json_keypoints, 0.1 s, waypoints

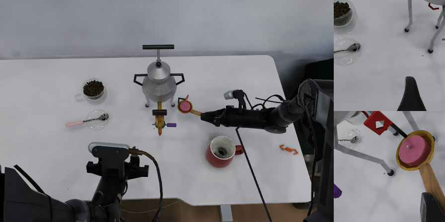R 404 -154 87, 35 81 -47, 48 -58 -65, 13. L 239 97 217, 83 -10 -55, -11 -99 2, 43. Camera -1 0 850, 49 -2 -87, -4 -100 1
{"right": {"points": [362.3, -251.6, 143.9, 395.9, -144.6, 98.2, 411.9, -163.9, 76.7]}, "left": {"points": [139.4, 109.0, 283.3, 235.6, 65.6, 218.0, 242.4, 128.2, 216.9]}}

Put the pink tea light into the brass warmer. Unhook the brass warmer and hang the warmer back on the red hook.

{"right": {"points": [356.4, -240.9, 125.0, 385.5, -136.4, 72.7, 395.1, -147.7, 59.3]}, "left": {"points": [139.3, 110.0, 283.6, 235.2, 66.3, 218.2, 242.2, 128.5, 216.8]}}
